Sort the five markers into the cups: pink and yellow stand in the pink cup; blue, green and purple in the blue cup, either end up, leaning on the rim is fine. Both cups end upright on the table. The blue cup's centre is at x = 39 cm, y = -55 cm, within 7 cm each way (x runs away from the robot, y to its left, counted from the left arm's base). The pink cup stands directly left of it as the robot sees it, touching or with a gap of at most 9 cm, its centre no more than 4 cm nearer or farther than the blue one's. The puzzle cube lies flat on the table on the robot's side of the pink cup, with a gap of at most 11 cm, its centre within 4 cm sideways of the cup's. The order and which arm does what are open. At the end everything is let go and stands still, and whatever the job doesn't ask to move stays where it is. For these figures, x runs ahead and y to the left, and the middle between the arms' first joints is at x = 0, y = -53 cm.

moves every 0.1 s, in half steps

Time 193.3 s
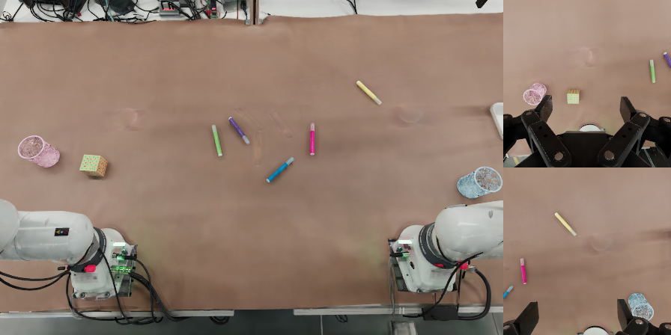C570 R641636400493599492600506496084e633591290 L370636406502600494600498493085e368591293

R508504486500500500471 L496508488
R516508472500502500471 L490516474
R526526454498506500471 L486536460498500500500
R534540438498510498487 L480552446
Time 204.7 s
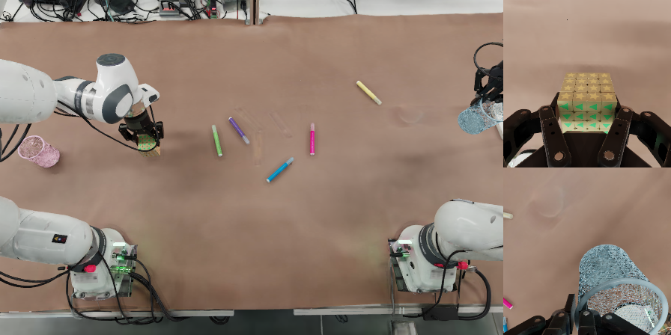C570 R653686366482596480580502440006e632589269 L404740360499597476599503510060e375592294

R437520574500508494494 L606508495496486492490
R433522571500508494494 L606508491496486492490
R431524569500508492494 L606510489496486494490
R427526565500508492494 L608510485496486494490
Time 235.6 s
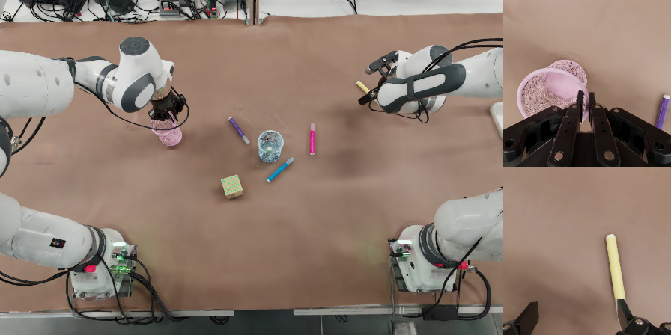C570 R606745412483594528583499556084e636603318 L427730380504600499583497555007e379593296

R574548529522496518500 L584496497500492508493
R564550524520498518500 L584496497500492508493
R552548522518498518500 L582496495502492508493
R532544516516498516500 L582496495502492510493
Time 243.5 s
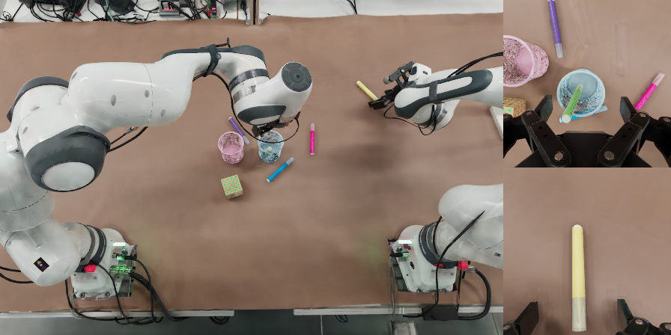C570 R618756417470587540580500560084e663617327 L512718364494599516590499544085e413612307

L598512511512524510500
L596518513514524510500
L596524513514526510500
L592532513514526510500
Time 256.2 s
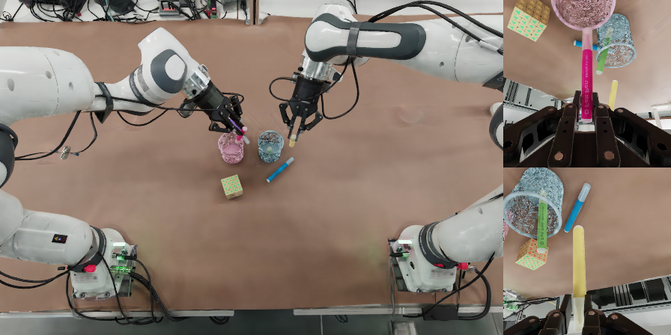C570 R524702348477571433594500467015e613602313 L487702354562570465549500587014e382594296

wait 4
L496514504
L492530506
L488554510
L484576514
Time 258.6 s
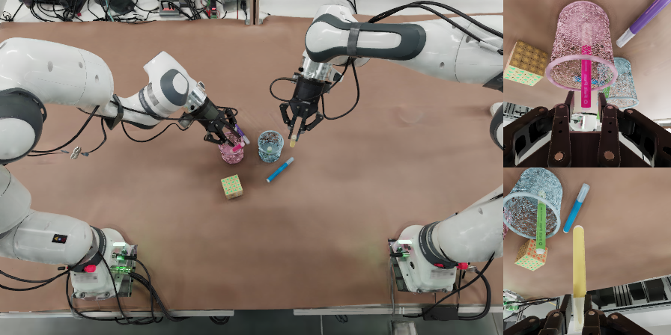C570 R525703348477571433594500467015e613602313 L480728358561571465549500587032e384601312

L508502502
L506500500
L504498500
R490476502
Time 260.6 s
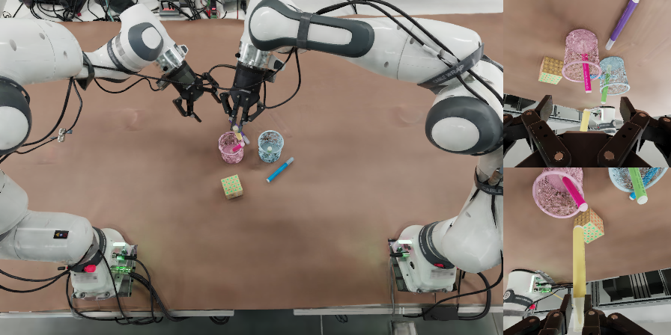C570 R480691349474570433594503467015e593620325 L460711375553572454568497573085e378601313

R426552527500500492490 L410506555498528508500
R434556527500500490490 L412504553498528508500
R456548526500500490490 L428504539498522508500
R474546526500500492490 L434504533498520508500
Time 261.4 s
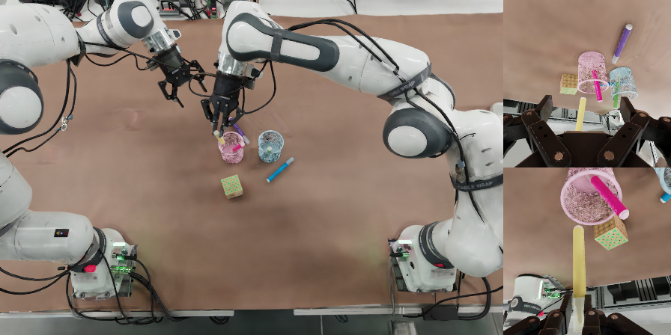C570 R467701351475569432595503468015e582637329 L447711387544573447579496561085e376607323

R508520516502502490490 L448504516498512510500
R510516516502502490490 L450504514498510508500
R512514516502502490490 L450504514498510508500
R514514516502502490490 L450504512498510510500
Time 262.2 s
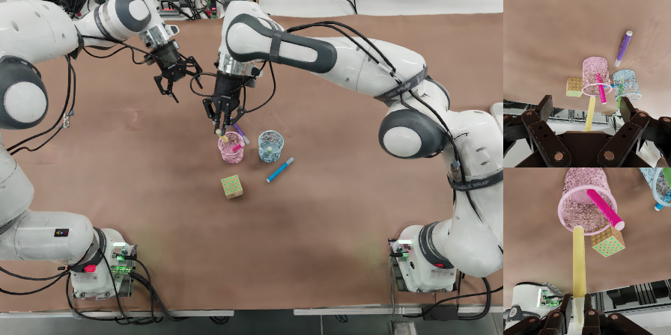C570 R469703353477571434595500467015e581640329 L443711390541573445582496557085e375609326

L464504500498506510500
R498496496 L464504498498506510500
R500494496 L464502498498506510500
R502496498 L470502500498504508500
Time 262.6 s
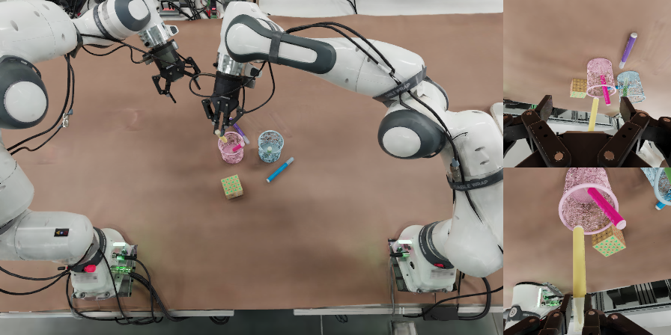C570 R468703352477571433595500467015e581640330 L441711390538574444583498555085e375610326

L480500502
L490502502
hold
L504502498
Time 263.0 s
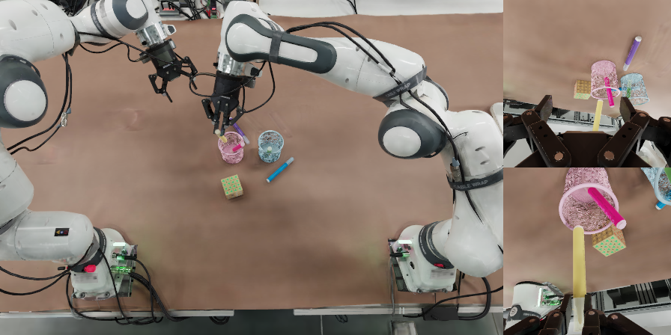C570 R468703353477571433594500467015e581640330 L438711390537574444584500554085e374610327

L504500498
L504498498
L504498498
L504498498
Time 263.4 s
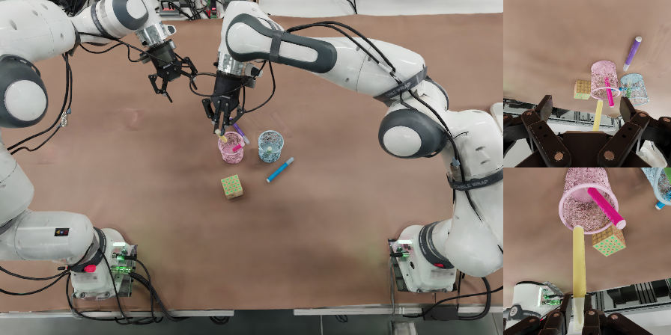C570 R468703353477571433594500467015e581640330 L438711390537574443584500555085e374610327

L504498498
hold
hold
hold
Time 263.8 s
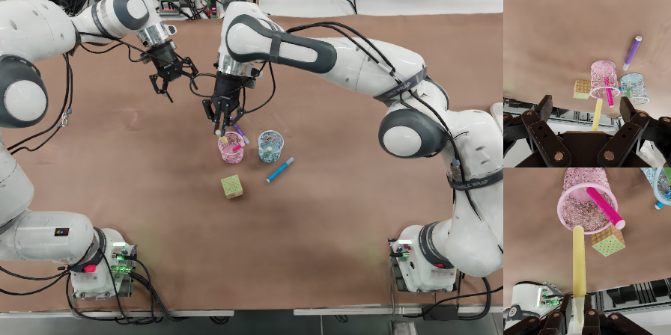C570 R469703352477571433595499467015e581640330 L439711390537574443584500555085e374610327

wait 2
R502500498492500504490
R502504498482500506490
R504528500476500508490
R500552502472500512490
R492574504476502512490
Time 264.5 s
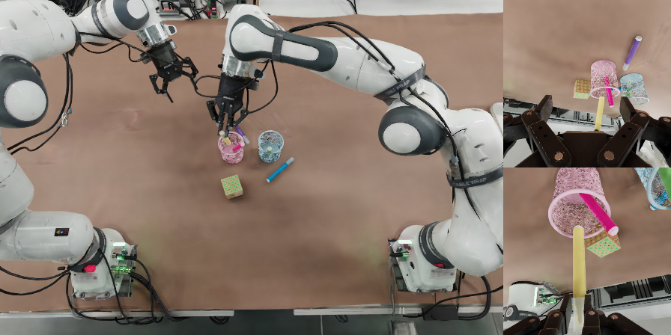C570 R472707353478567429595497468015e582643332 L439711390537574443584500555085e374610327

R484586506480502512490
R480582506486502510490
R472574508490502512490
R470562512494504512490
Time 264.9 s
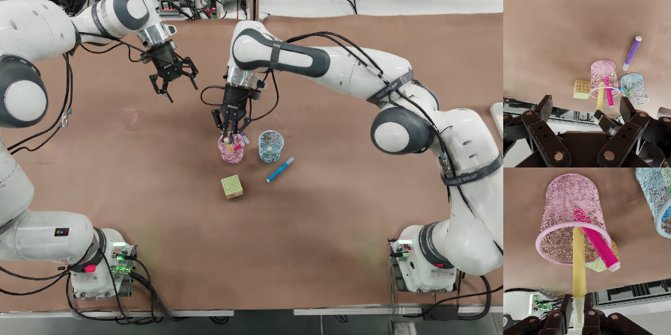C570 R473720353478563425595496469015e581650334 L439711390537574443584500555085e374610327

R472554512496504510490
R472544510496504508490
R474536510498504508490
R474526510498502508517
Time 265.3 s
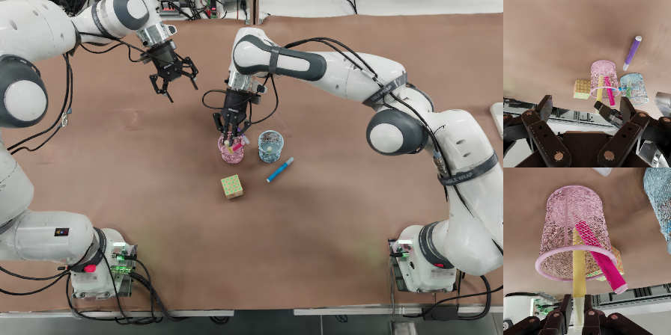C570 R473726354477561425595497468015e581654335 L439711390537574443584500555085e374610327

R474520508500502508517
R474514506500502508517
R476512506500502506509
R476510504500502506500
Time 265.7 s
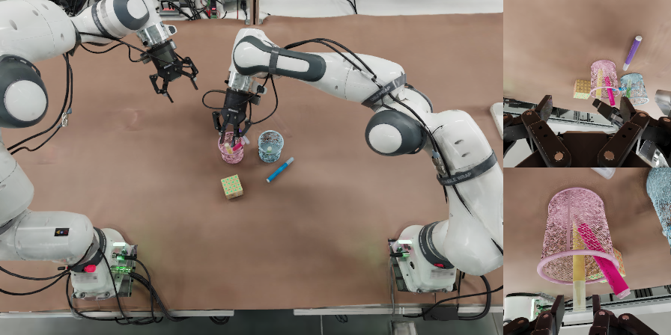C570 R473726354476561425595497468032e581655335 L439711390537574443584500555085e374610327

R476512504498502506500
R478510506498502506500
R482506508498502506500
R490498508
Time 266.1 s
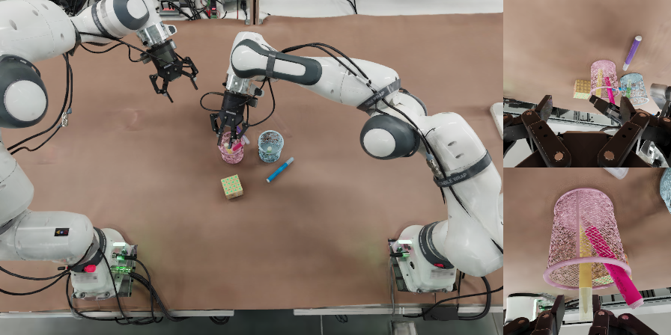C570 R470729354475561425595499468032e579658335 L439711390537574443584500555085e374610327

R496492508
R502488504
R506488500
R506492498
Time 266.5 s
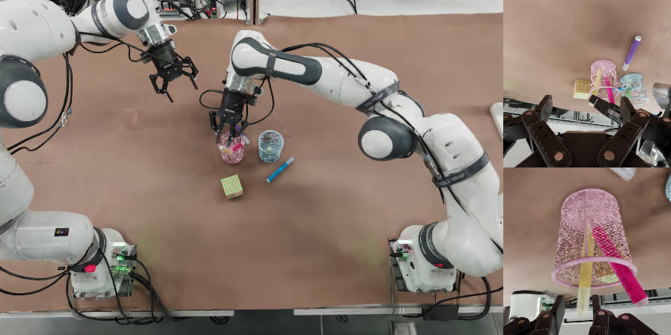C570 R469728355473560425594501467032e578660335 L439711390537574444584500555085e374610327

R508480496
R508466494
R506444486502500498500
R504424478
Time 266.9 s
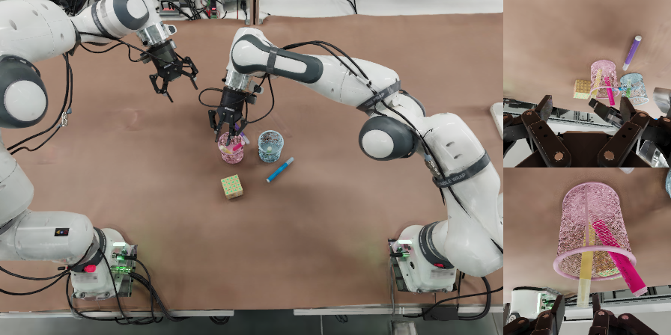C570 R468724355473560424595502467032e579657334 L439711390537574444584500555085e375610327

R508428452514506490534 L516506500
R513440428524512484534 L534510500
R531468412534518478534 L554526500
R555490400542520474521 L570540501
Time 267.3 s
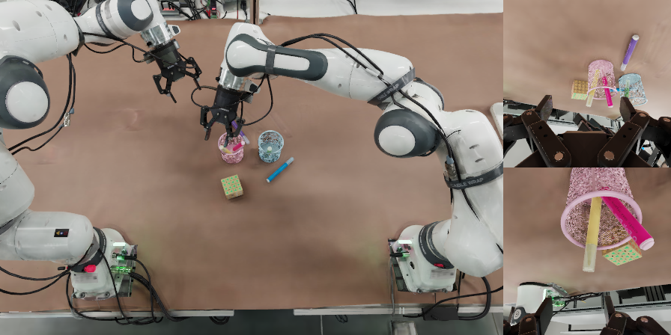C570 R464715348471567432593504464062e581641330 L443712390536575445584500555085e376610327

R585516403546522470508 L576558503
R607534415548524468500 L578570505
R623550431550526466500 L576576509496498496500
R626556445552524466500 L574576513496498496500
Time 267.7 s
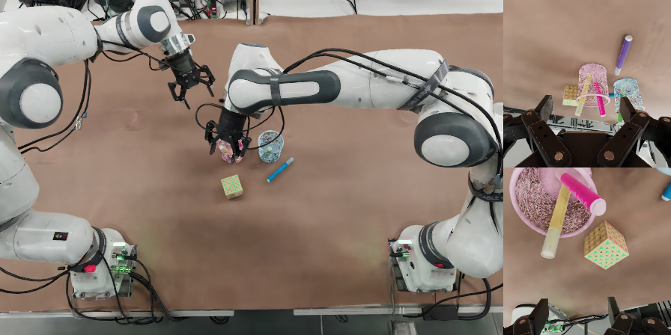C570 R471718336472581449589501454066e587619318 L452721388535576445584501554085e380614330

R628558457552524464500 L572576515494498496500
R624556463552522464500 L572574517494498496500
R618556469552522466500 L570576517496498496500
R614554475552520468500 L570580517496498496500
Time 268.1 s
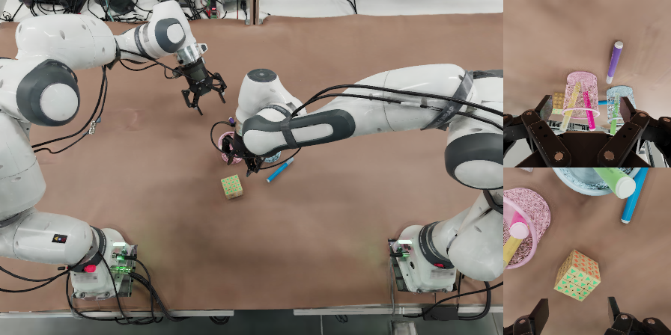C570 R484727331482594470583498444066e591608306 L461731389535576445584500555085e384620335

R612552483550520468500 L566582515
R610550489548520468500 L564584514
R606548499546520468500 L560584514
R600546505544518472500 L556582516
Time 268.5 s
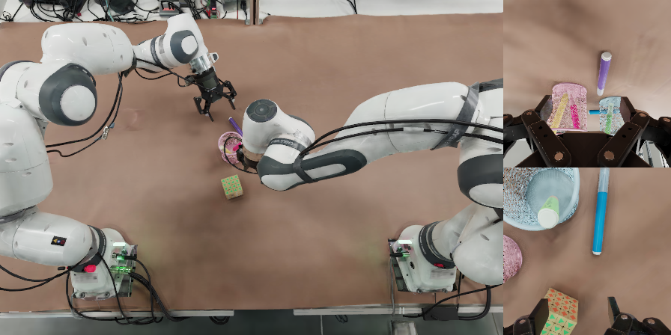C570 R497736330498600492576496435066e591605299 L469742389536575445584500554085e389628339

R576530505534512480500 L542562516
R564524510530510484500 L534552516
R556516516526508484500 L526544514
R554516518526508484500 L520538514
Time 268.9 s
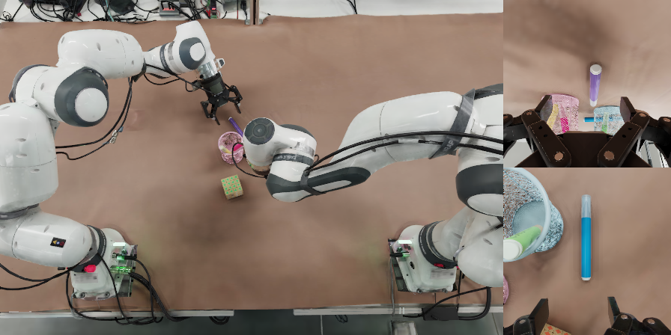C570 R504741331506600503572497431066e590604296 L473748389536575444584500554085e391634341

R550514514522506486500 L518536512
R542514512520504486500 L516532510
R536514510518502488500 L514530510
R532514512516502488500 L512528510
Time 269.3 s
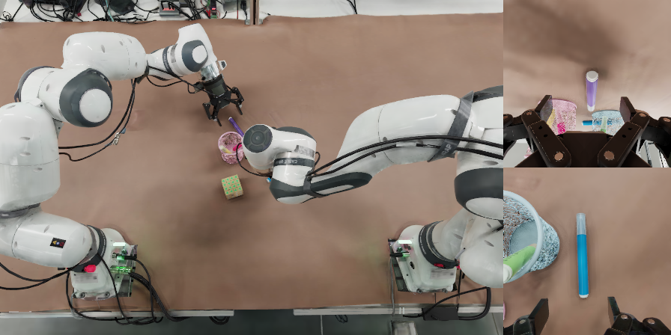C570 R509742334513599510569498427066e589605295 L475751389536575444584500554085e392636342

R528514512514502490500 L510528510
R526514512514502490500 L510528510
R522514514514500490500 L510528510
R518512512514500492500 L510524510
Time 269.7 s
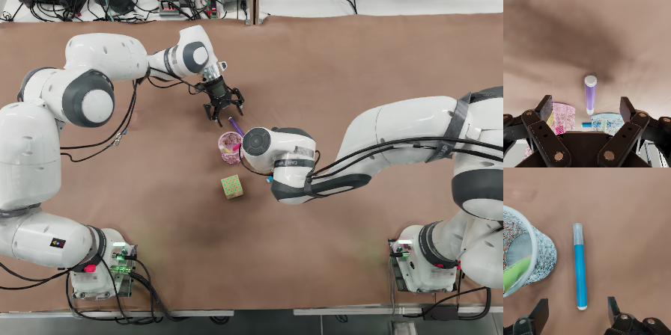C570 R511743336517598513567498426066e589605295 L475752389536575444584500554085e393637343

R512510508512498494500 L508520508
R508508504510498496500 L508518508
R506506502508496496500 L506516508
R506504502508496496500 L506516508
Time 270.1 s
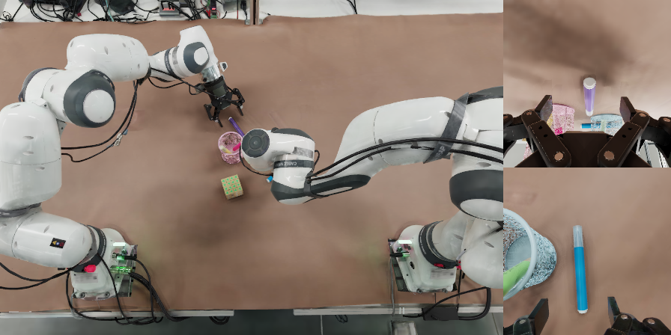C570 R512744336518597514567499425066e588605295 L475753390536575444584500555085e393638343

R506504502508496496500 L506514508
R506504502506498498500 L506512504
R504504500 L504506502
R504502500
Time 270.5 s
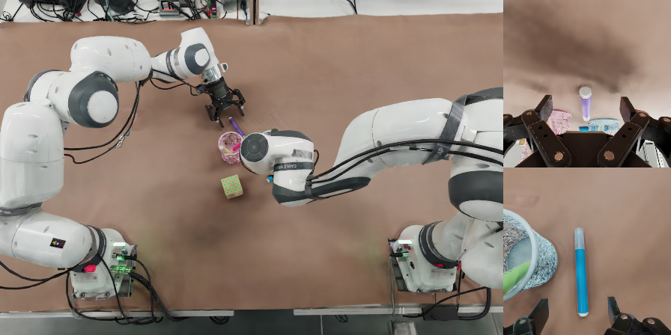C570 R512744337519597517567500426066e588606295 L476756391537574444583500555085e393641344

L500494498
L498490496
L498492496
L498494494
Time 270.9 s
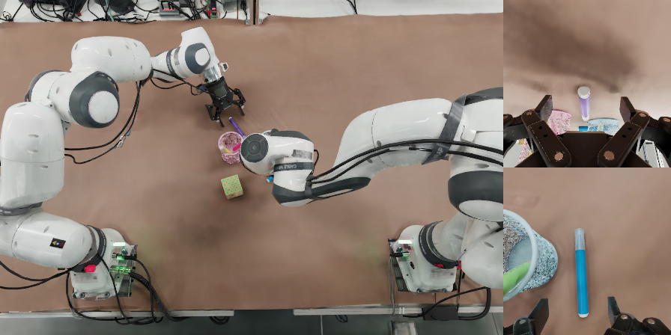C570 R512745337519597518567500426066e587606295 L476756391537574444583500555085e393641344

L498494496
L498494496
L498496496
L498496496
L498496498
L498496498
R500512498500500500519 L498496498
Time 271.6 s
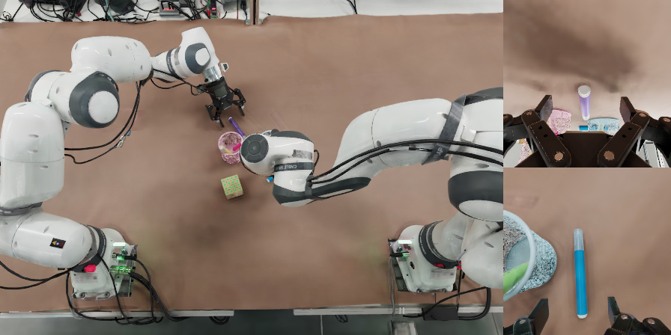C570 R513745337520597517567500426066e587606295 L477755391537574444583500555085e393641344

R500528498500500500519 L498496498
R498544498500500500518 L496498498
R494558500500500502505 L496498496
R492564502 L496500496
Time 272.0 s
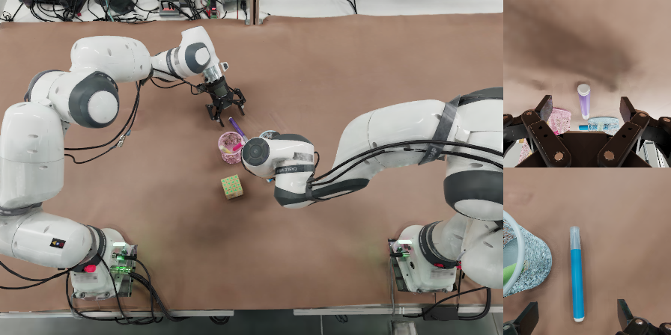C570 R513749336519597517567500426084e586607295 L477755391537574444584500555085e393641344

R492562504 L496500496
R492552506
R490540506
R490526508
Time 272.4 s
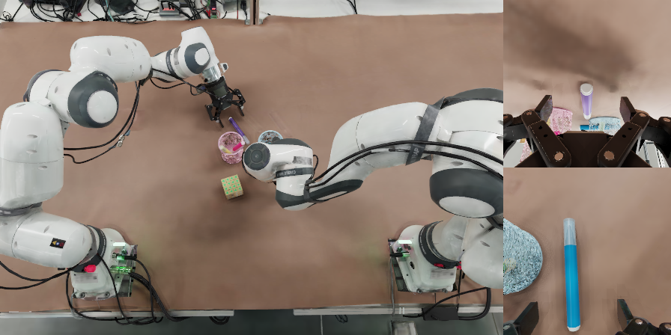C570 R514755335519597517567499426084e583610297 L476755390537574444584501555085e393641344

R488516508
R486510510
R486508510
R486508510
R488508508
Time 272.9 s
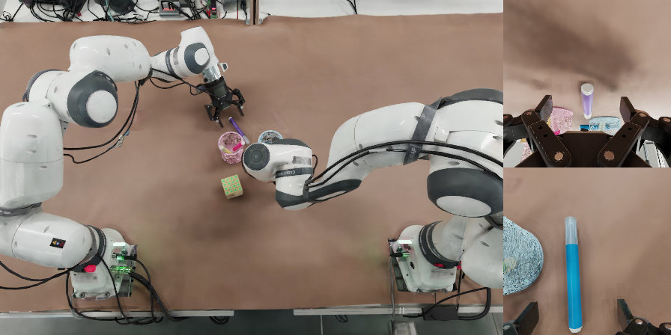C570 R513756336519597517567500426084e582610297 L476755390537574444584501555085e393640344

R492508504 L504502502500500500460
R494506502 L502502502500500500460
L502502502500500500460
L502502502500500500460
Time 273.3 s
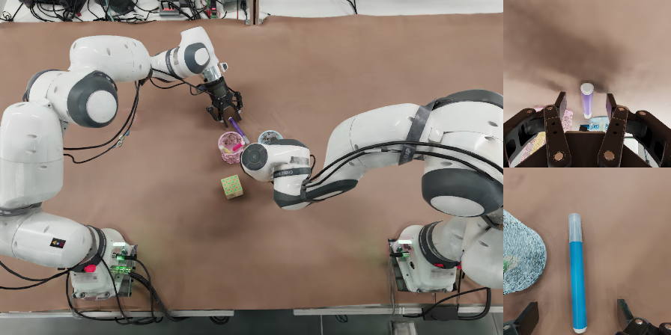C570 R512758336519597517567500426084e581612298 L476755390537574444584501555048e393640344

L502502502500500500460
R502496500 L502502502500500500460
R504496500 L502502502500500500468
R504496500 L502502502500500500484
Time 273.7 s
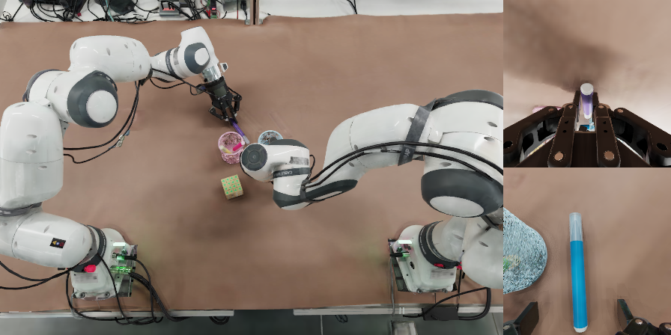C570 R512758336519597517567500426084e581612298 L476755390537574444584501555014e393640344

R504496498 L502502502500500500486
R504496498 L502502502500500500486
R504496498 L502502502500500500486
R504496498
R504496498
R504496498
R504496498
R504496498500500498460
R504496498500500498460
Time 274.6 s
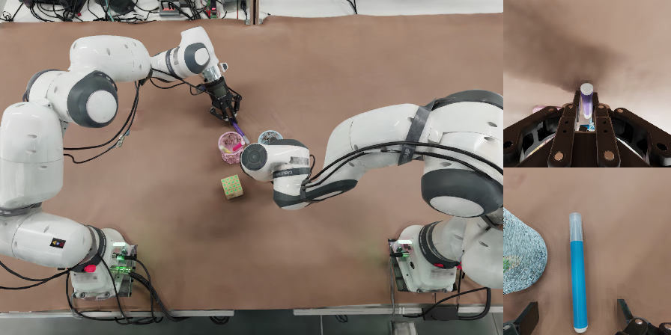C570 R512758337519597517567500426076e581612298 L476755390537574444584501555014e393640344

R504496498500500498460
R504496498500500498460
R504496498500500498460
R504500498500500500460
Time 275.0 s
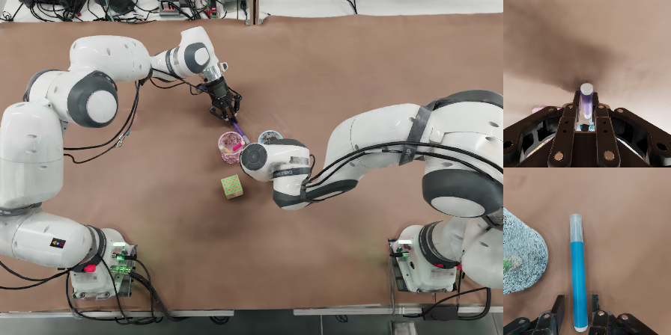C570 R512757337519597518567500426023e581611297 L476755390537574444583500555014e393640344

R502502498500500500469
R502504498500500500485
R502502498500500500485
R502502498500500500485
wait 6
L500484498
L500468498
